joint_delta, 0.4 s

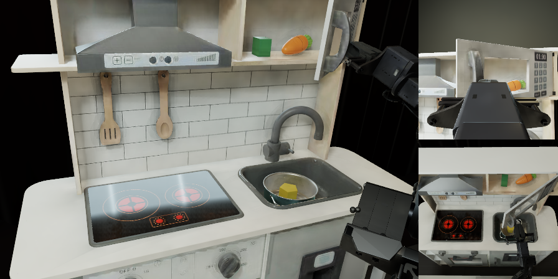R joints -57 -37 32 110 62 -95, 221 -104 369, 93 7 35, 8 -100 -1, 0. Camera -187 333 446, 83 -39 -39, -41 -91 4

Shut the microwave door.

R798528363095209800500
